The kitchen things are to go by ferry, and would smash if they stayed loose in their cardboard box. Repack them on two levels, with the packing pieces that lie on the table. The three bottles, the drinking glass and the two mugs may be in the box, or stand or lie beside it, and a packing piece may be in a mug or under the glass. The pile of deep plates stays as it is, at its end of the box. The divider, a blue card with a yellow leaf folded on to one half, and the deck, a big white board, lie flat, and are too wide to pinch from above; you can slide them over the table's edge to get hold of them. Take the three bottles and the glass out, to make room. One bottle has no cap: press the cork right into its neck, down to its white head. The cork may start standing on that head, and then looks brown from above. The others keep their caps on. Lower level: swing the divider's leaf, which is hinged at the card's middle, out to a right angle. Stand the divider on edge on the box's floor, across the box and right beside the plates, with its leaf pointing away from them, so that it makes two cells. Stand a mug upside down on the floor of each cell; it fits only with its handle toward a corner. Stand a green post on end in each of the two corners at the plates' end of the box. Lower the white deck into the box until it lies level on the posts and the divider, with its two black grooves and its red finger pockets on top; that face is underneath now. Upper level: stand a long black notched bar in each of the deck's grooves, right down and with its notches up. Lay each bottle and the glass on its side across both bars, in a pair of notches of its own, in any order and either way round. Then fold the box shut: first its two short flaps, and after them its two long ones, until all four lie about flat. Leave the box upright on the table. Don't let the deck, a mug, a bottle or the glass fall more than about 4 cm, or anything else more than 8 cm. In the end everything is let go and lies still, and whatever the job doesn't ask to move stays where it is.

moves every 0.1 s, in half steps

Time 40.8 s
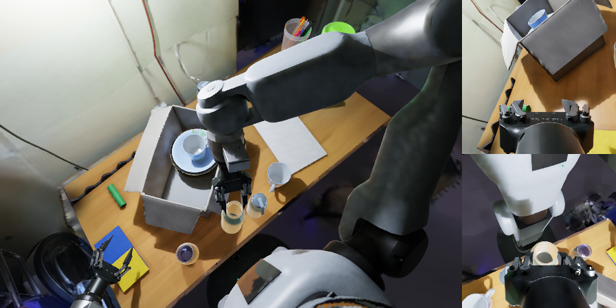C567 R502666273508587451404494474043e574558321 L412710259511555583566558453074e438642117

R510542485 L489506502493512507500
R502540485502494497490 L487506501493510507500
R491558485507490500490 L489510502492516509500
R493570477508488498490 L482506505491520511500
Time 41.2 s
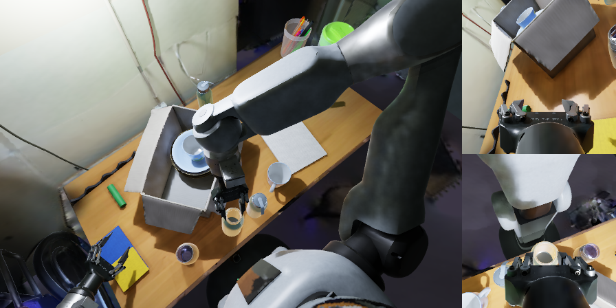C567 R502676271511588454405496469043e566559322 L410711260515559579559559445074e431637120

R497540482504492498490 L488508500493512507500
R496540483504492498490e457520511 L486504500493512507500
R488556485507490500490e441528514 L488508500492518509500
R488568478506488499490 L481506504490520512500
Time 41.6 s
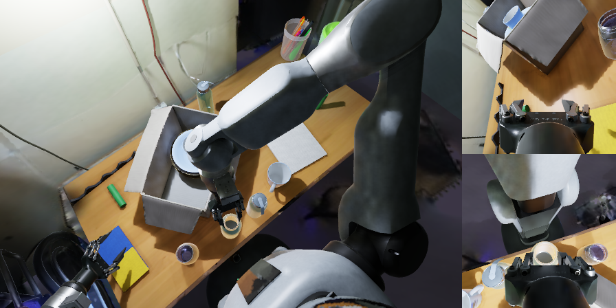C567 R500689268515590460408499462043e554563325 L408712260521566572546559433074e421629127

R494540484504492498490 L487508501493510507500
R496542491501496498490 L486504503493510507500
R493558496502496501490e465548525 L490510501490516508500
R500572493501496498490e459564531 L481504504490520512500
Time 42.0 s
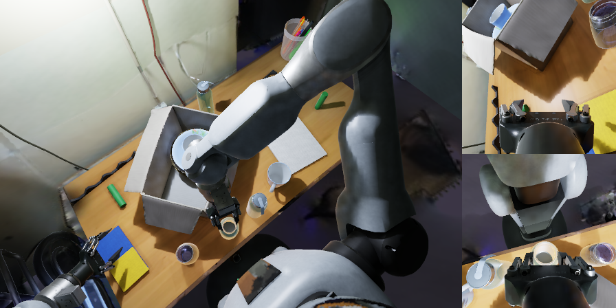C567 R499700267517591463409500458043e545569327 L405713261524571566534557425074e413616136

R500542488 L487508499493512507500
R500512493 L486512500492516509500
L483518501487526513500
Re509518513 L471514508484530518500
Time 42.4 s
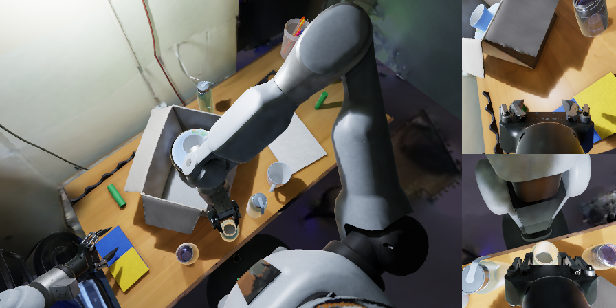C567 R499703266518591463409501458043e543574329 L403715262527578556517553417074e406602150

Re509520515 L470518507485528519500
L471518508485528519500
L472520506484530518500
L471520508486530517500
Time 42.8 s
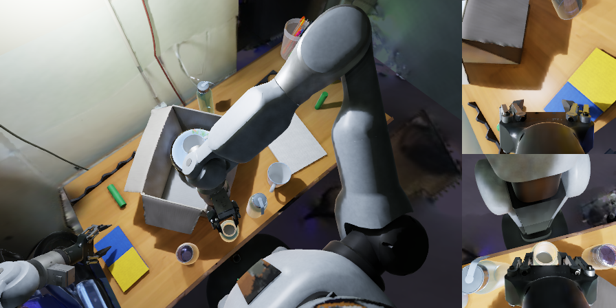C567 R499703266518591463409500458043e544576331 L397719263527587540491544411074e401594167

L470522507486530517500
Re507516512 L472524506485530519500
Re507518512 L472522511485530519500
L475524510486528517500
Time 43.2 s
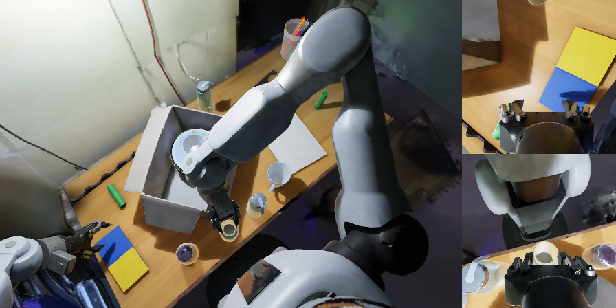C567 R499703266518591463409500458043e545578332 L392724264522594525465531412074e400591183

L472524511486528517500
L475524510486530517500
L474524512486530517500
L477524509488528516500
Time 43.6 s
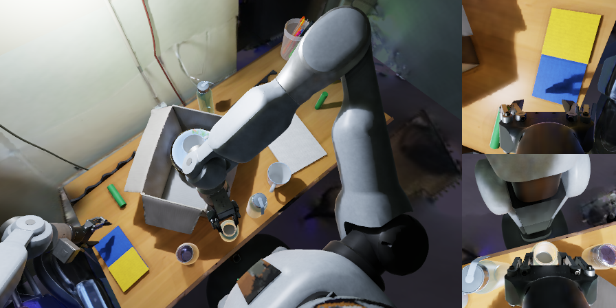C567 R499703266518591463409500458043e545578332 L386730265513599511443516419074e400591196

Re505514508 L480520509491522513500
Re505516510 L484516506494518510500
L492508502496510507500e510490537
L495508504497508505500e511488538
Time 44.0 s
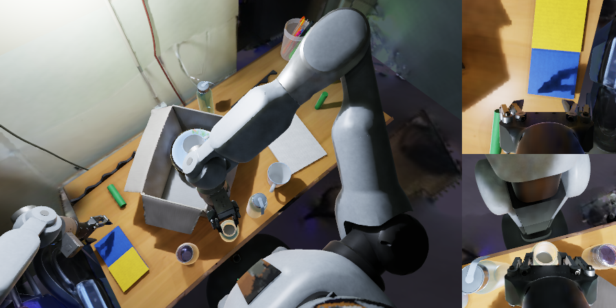C567 R499703266518591463409500458043e546580333 L384732266507600505433509426074e401591204

L490508501494510506500
L490508501494508506500
L490508501497508505500
L490510501497508505500
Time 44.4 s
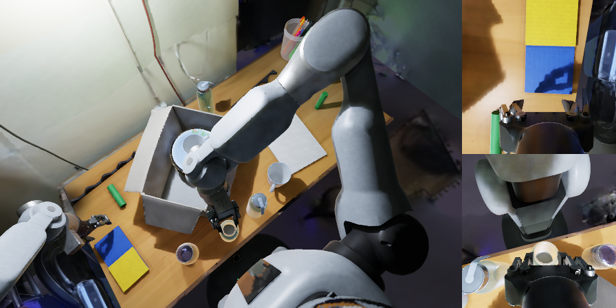C567 R499703266518591463409500458043e546580333 L382734267503600502429504430074e403591208

L492510502497508505500e512494534
L494506501497508505500e514490537
Re501510506 L494502498
Re501510506 L496500500
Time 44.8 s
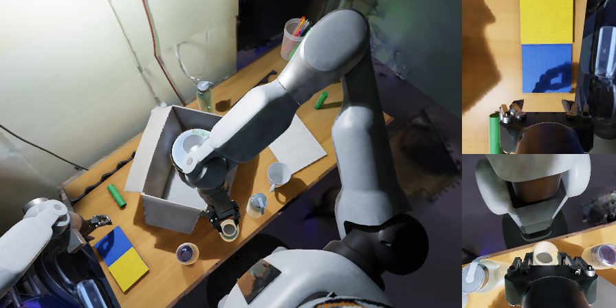C567 R499703266518591463409500458043e546580334 L381735267501600500426501433074e404590213

hold
hold
hold
R500500500500500500522
R500500500500500500522
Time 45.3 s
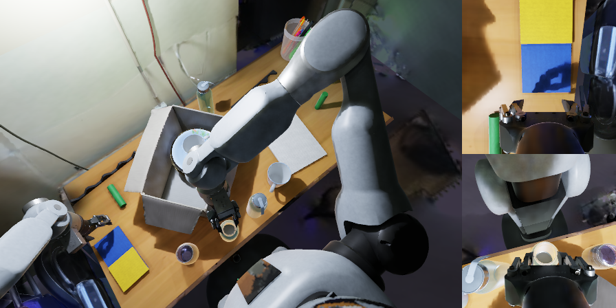C567 R499703266518591463409500458051e546581334 L381735267501600500426501433074e404590213

R500500500500500500519
R500500500501500498506
hold
hold
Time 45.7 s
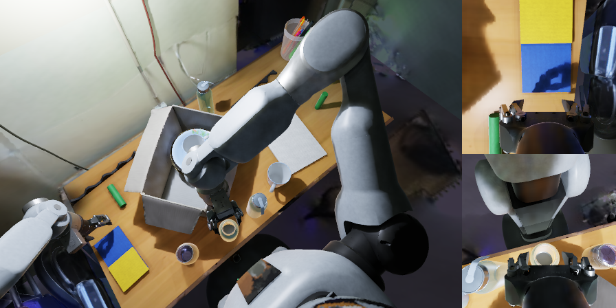C567 R499703266518591463409501458063e546580334 L381735267501600500426501433074e404590213

hold
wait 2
R493464515
R485428531
R480446528
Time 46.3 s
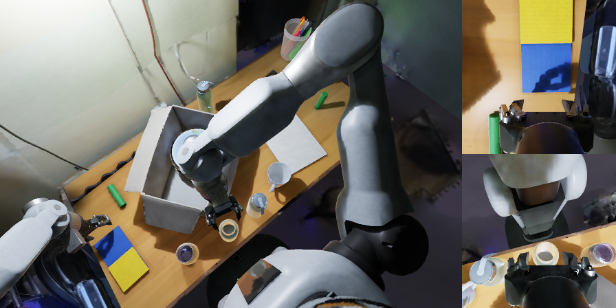C567 R498695269519591463409502458063e549577333 L381735267501600500426501433074e404590213

R488484511
hold
hold
L494498501
L489494502500498500500
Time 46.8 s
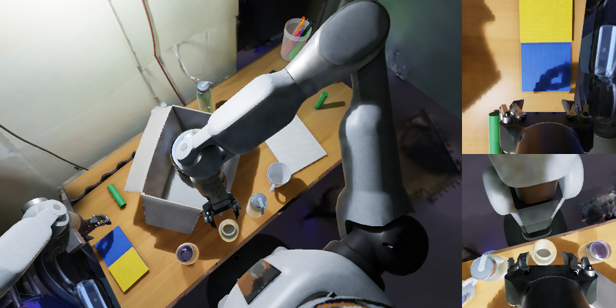C567 R497694270518591463409501458063e550576333 L380735267501600500426501433074e404590213

L488494500
L494498498e507492512
Le507492512
hold
